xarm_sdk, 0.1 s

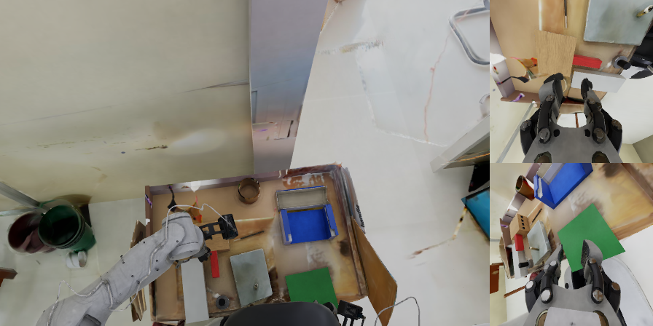R 180 -206 82, 81 9 -58, -28 -81 -52, 35. L 375 132 151, 4 -16 -99, -97 -24 0, 31. Camera 185 26 1280, 38 -3 -93, -8 -100 0
right.set_servo_cartesian([179.7, -206.2, 82.4, -138.0, -39.0, -48.9])
right.set_gripper_position(245)
left.set_servo_cartesian([374.5, 131.7, 151.0, 179.8, -9.6, -75.9])
left.set_gripper_position(220)

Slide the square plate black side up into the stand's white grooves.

right.set_servo_cartesian([143.5, -202.3, 71.7, -129.3, -27.9, -70.8])
right.set_gripper_position(211)
left.set_servo_cartesian([374.5, 131.7, 151.0, 179.8, -9.7, -75.9])
left.set_gripper_position(216)
